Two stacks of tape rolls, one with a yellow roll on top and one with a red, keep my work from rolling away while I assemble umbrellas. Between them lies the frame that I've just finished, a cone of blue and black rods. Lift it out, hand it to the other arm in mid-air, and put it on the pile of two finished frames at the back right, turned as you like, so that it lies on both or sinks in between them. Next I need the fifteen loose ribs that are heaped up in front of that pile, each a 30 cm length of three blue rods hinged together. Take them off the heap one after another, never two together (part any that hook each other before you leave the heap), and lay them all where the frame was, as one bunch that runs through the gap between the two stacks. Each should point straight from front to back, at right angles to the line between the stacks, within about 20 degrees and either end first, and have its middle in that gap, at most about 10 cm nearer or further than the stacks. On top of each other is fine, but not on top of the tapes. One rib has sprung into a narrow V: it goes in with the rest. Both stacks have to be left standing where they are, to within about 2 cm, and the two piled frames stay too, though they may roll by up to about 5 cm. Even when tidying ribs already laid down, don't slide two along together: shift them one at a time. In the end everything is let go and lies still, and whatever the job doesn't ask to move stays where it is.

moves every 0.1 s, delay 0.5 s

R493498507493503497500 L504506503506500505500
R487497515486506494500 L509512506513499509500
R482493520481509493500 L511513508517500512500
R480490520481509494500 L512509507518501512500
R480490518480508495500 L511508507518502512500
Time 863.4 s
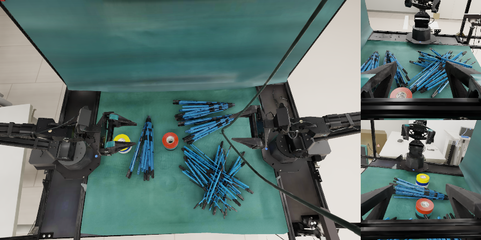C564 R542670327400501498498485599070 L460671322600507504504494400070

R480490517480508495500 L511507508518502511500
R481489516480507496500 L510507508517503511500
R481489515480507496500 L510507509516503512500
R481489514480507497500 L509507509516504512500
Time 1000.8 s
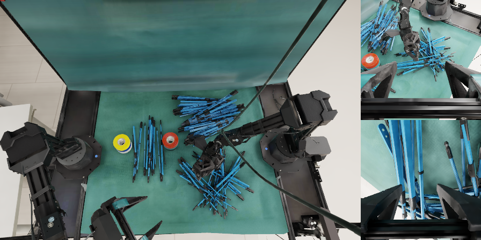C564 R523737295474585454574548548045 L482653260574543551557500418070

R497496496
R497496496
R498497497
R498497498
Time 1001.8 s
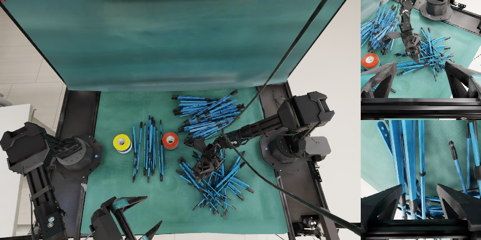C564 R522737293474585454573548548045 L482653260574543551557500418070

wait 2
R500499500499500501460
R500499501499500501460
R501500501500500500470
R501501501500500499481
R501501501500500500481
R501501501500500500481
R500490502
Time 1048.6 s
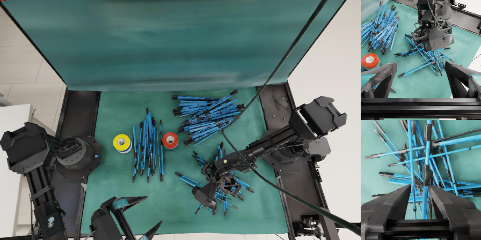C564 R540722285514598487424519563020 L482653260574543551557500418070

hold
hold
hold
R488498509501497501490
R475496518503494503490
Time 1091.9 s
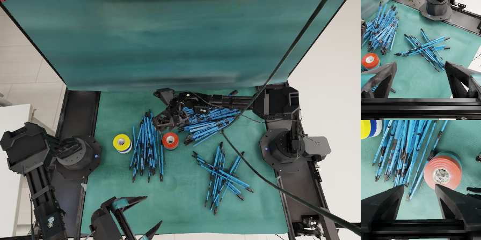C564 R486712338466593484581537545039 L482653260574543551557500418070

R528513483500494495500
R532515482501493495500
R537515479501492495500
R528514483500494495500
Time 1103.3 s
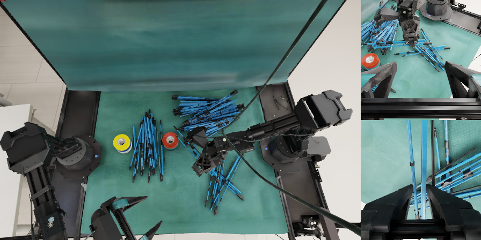C564 R522718304489599492580514558014 L482653260574543551557500418070

R471496516501510500490
R467495516501511500490
R462496519501513500490
R472495516501510501490
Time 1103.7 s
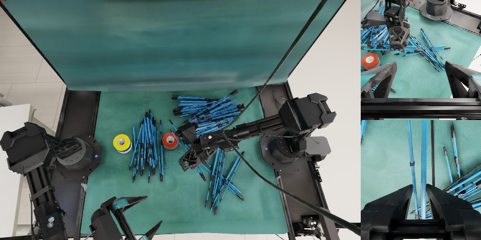C564 R511719308490599495587512548014 L482653260574543551557500418070

R472497516501510501490
R468498517501511501490
R463501518501513500490
R473497516501510500490
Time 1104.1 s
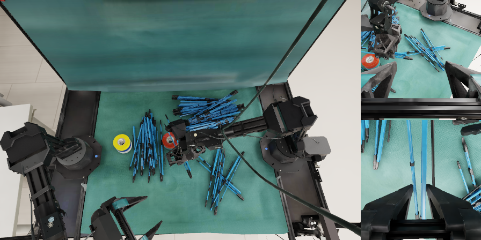C564 R499720312491600497593510536014 L482653260574543551557500418070

R474499516501509500490
R469502516501510501490
R467504517501512501490
R474500516501510501490
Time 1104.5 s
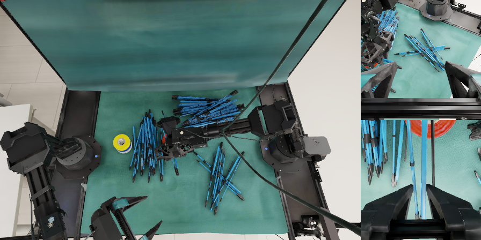C564 R488723315492600499597508524014 L482653260574543551557500418070

R483502513501506501490
R488504509501504502490
R491506507501504502490
R492502507501503503490
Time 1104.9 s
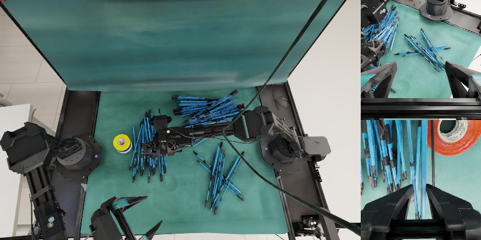C564 R477728319494600500599506511014 L482653260574543551557500418070

R493499506501502503490
R494496506501502502490
R494496507501502502490
R495494507501502502490
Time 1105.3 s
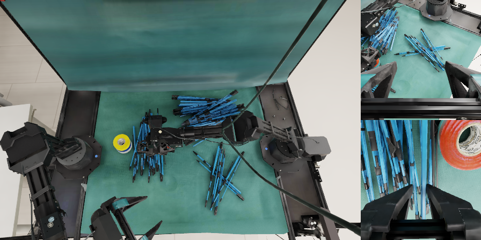C564 R473733321495600501600505507014 L482653260574543551557500418070

R495494507501503502490
R495494507501503502490
R496492506500502502490
R497489505
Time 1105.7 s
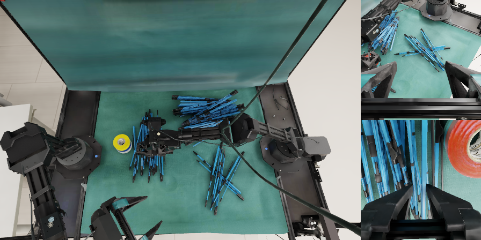C564 R472737321495600501600505505014 L482653260574543551557500418070

R497487506501501503490
R498488505
R498488505
R500487504
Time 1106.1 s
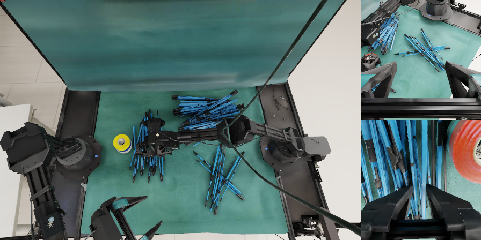C564 R471739322495600502600505504014 L482653260574543551557500418070

R500487504
R499488503
R499490502
R499494501
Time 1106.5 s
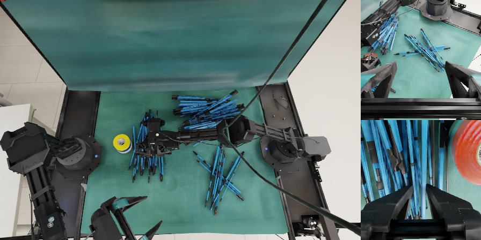C564 R470740322494600502600506504014 L482653260574543551557500418070

R499496500
hold
hold
hold
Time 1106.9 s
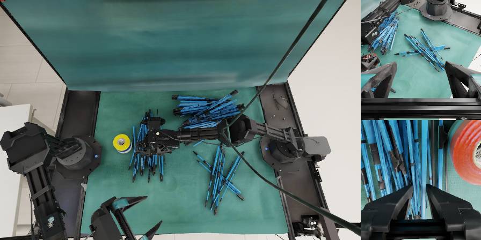C564 R470737323493600502600507503014 L482653260574543551557500418070

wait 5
R500499500500500500514
R500499500500500500514
R500499500500500500511
hold
hold
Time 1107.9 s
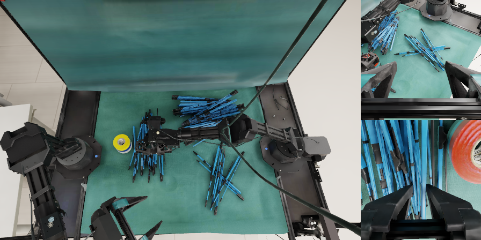C564 R470737323493600502600507503014 L482653260574543551557500418070

hold
hold
R510482498499502500500
R521465496499503500500
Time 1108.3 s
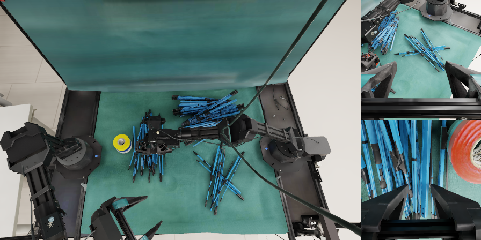C564 R470737323493600502600507503027 L482653260574543551557500418070

R533471494499505499500
R540488491498506498500
R543502488498506497500
R545507487498506496505
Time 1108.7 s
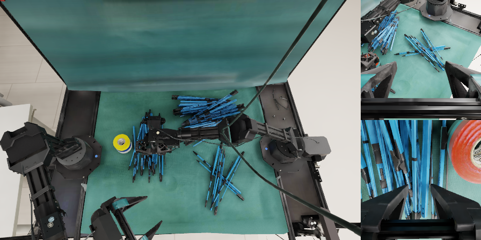C564 R471735323493600502600507502027 L482653260574543551557500418070

R545509486498506496505
R545510487498506497500
R546511488498507497500
R546511488498506496500
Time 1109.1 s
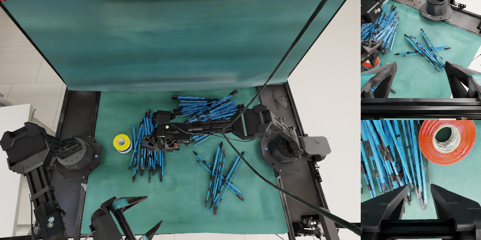C564 R482724323492600502599508494027 L482653260574543551557500418070

R546512488498506496500
R547512488498506496500
R547513488498507496500
R547514488498506495500
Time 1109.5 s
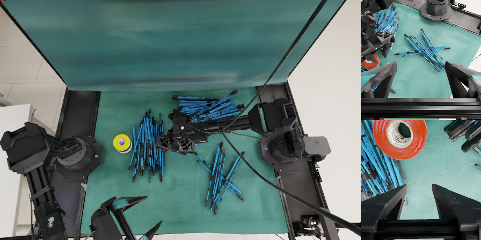C564 R496723320492600500598508484031 L482653260574543551557500418070

R547514489498506495506
R548514488498506495506
R549515489498506495500
R549515489498506495500
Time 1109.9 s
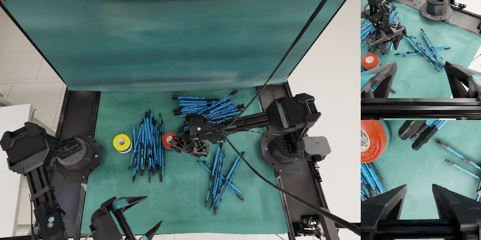C564 R511723318492600499597507475031 L482653260574543551557500418070

R549516489498507494500
R548516490499507494500
R549516489499506494500
R549516490498506494500
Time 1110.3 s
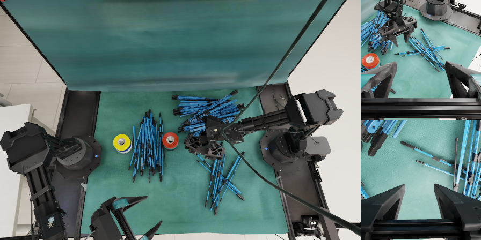C564 R525722315492600497594506467037 L482653260574543551557500418070

R546516491498505494500
R535516494499504494500
R530516494500503494506
R529516495500503493506
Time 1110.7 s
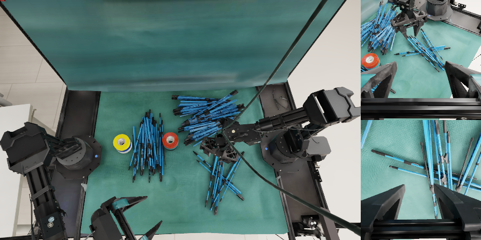C564 R539722313492600496590505458037 L482653260574543551557500418070

R528516495500502493500
R526516496500502493500
R523516497500502493500
R520516497500501493500
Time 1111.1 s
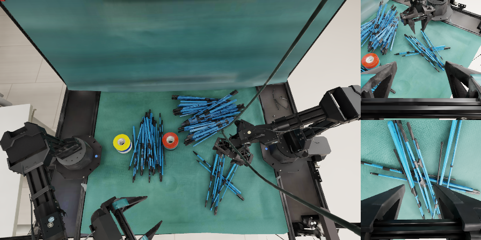C564 R550722311491599494587505452039 L482653260574543551557500418070

R519516497500501493500
R519516497500501493500
R519516497501501493500
R517516497501501493500
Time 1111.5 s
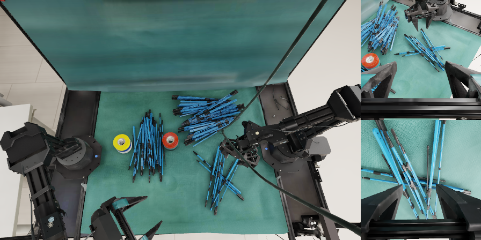C564 R555722310491599493586504449042 L482653260574543551557500418070

R514516498501500493500
R512516500501499493500
R511516500501499493500
R510516500501500493500
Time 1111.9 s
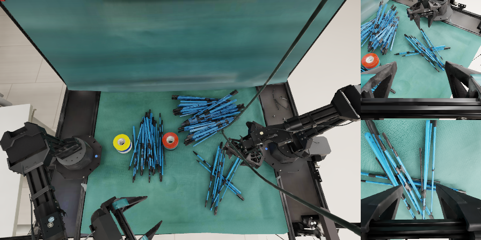C564 R559722309491599492585503447042 L482653260574543551557500418070

R511516500501500493500
R510516500501499493500
R507512500501499495500
R505507500501500496500
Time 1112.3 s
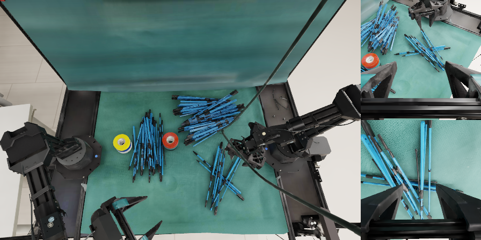C564 R560722309491599492585503447042 L482653260574543551557500418070

R503504500
R502502500
hold
hold
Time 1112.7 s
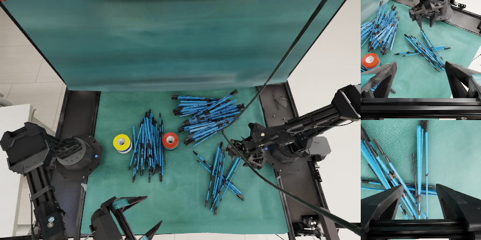C564 R562725309495600493585500447042 L482653260574543551557500418070

hold
hold
hold
hold
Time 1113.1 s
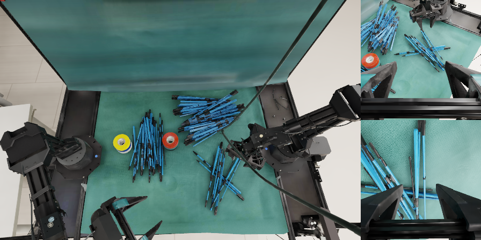C564 R562726309497600493585499447042 L482653260574543551557500418070

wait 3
R499515497500499500500
R497527495
R497531494501498500500
R498521496
R499518498
R500517499
R500516499
R500514499
R500512499
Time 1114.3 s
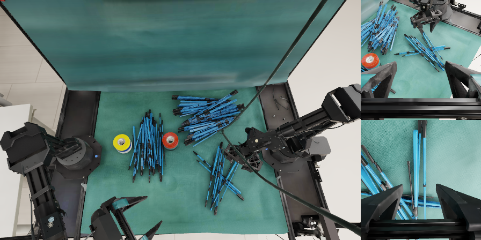C564 R562734307498600494586499448042 L482653260574543551557500418070

R500510499
R500509499
R501508499
R501508499
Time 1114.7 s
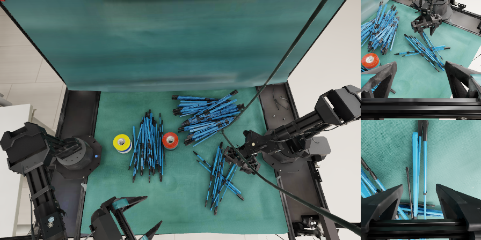C564 R561740307498600495586499448042 L482653260574543551557500418070

R501506499
R501504500
R502502500
hold
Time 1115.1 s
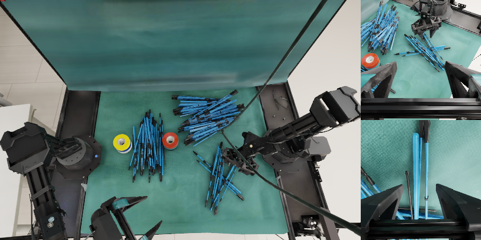C564 R561743307497600495585499448042 L482653260574543551557500418070

hold
R501500500500500500460
R501500500500500500460
R501500500500500500473
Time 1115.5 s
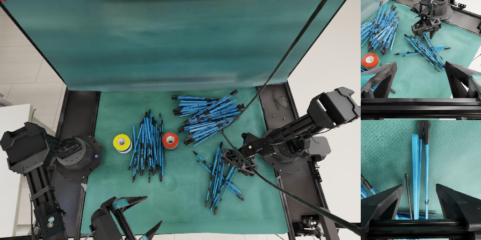C564 R561745307497600495585499448042 L482653260574543551557500418070

R500499500500500501483
R500500500500500500483
R500500500500500500483
R500489500
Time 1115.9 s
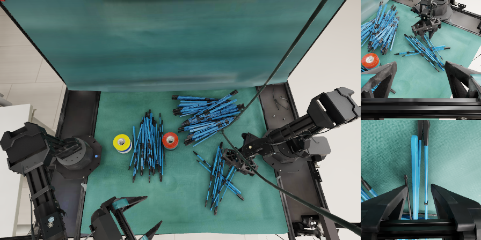C564 R561745307498600495585499448018 L482653260574543551557500418070

R501477500
R501462501502500499490
R497451500505500498490
R495463500504500499490
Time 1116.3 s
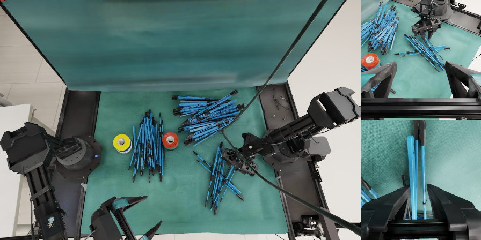C564 R561745307497600495585500448018 L482653260574543551557500418070

R495481500
R494492499
R493494499
R493495499
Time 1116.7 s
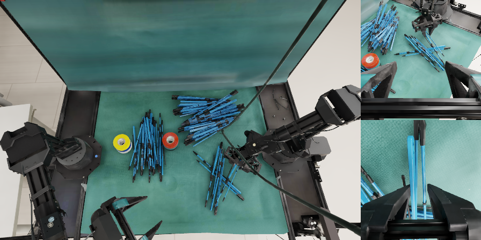C564 R563735307500600497585498448018 L482653260574543551557500418070

R493495499
R495497499
R497498499
R499499500
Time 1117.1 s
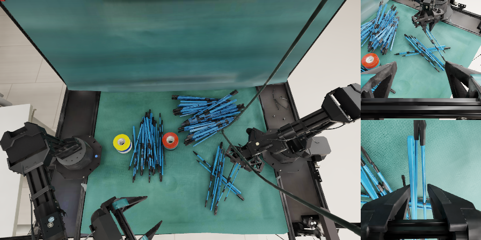C564 R563731307502600499586498449018 L482653260574543551557500418070

R500500500
hold
hold
hold
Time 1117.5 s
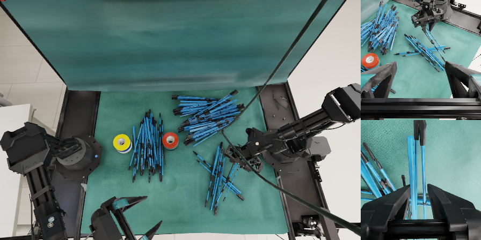C564 R562730307500600499586499448018 L482653260574543551557500418070

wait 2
R487495507500498500490
R474491514501495501490
R466490520502495501490
R474493517502497501490
R474493516501497501490
R470492518501495502490
R465490522502495502490
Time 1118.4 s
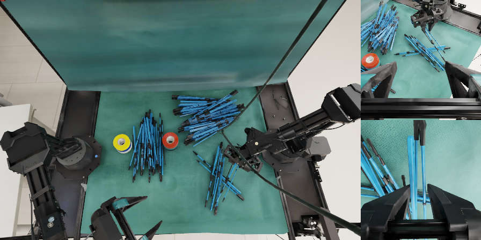C564 R558728308499600499587500451018 L482653260574543551557500418070

R474492518502497501490
R474492517502496501490
R470491518501495501490
R465489521501494502490
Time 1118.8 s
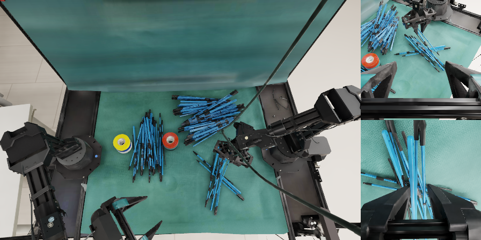C564 R547725313497600500590503457018 L482653260574543551557500418070

R473492518501497502490
R473491517501497502490
R469489518502495503490
R464488521502494503490
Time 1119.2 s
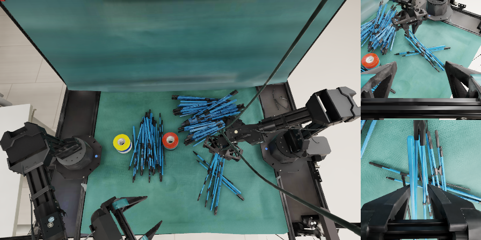C564 R535722319495600502593505463018 L482653260574543551557500418070

R473490518501496502490
R472491518501496502490
R468491520501495503490
R464490522501495503490
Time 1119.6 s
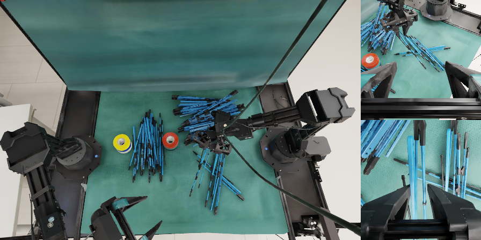C564 R526719323493600503594508468018 L482653260574543551557500418070

R473492518501497503490
R472494518501496503490
R467495520501495503490
R463496522501494504490
